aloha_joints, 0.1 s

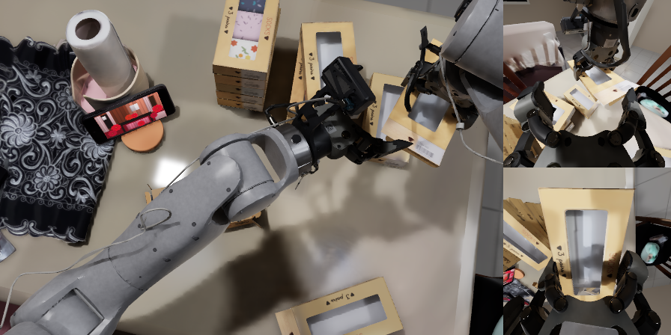R joints 9 -62 -4 -64 4 56 73, 574 -212 208, 20 -8 -98, -32 -95 1, 107. L joints 59 -87 -53 -93 68 -7 -25, 515 -121 266, 66 -74 -14, -74 -67 6, 121. Camera 227 14 884, 24 5 -97, 22 -98 0
[1.030, -1.521, -0.921, -1.618, 1.183, -0.126, -0.440, 1.00, 0.157, -1.082, -0.071, -1.114, 0.069, 0.969, 1.271, 0.89]

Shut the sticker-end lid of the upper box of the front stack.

[0.987, -1.547, -0.921, -1.517, 1.184, -0.146, -0.392, 1.00, 0.157, -1.082, -0.071, -1.113, 0.069, 0.969, 1.272, 0.84]
